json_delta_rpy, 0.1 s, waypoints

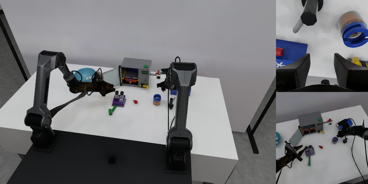R 466 -237 97, 44 12 -89, -27 96 0, 41. L 412 96 106, 48 -81 -33, 86 51 1, 29. Camera -498 -229 888, 75 13 -65, 18 -98 0

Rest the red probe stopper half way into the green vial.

{"right": {"position": {"x": -15.6, "y": 45.1, "z": 8.3}, "rotation": {"roll": -0.2, "pitch": -0.4, "yaw": 2.7}, "grip": 0.42}, "left": {"position": {"x": -4.4, "y": 0.5, "z": -1.9}, "rotation": {"roll": -0.3, "pitch": 0.8, "yaw": 0.4}, "grip": 0.29}}
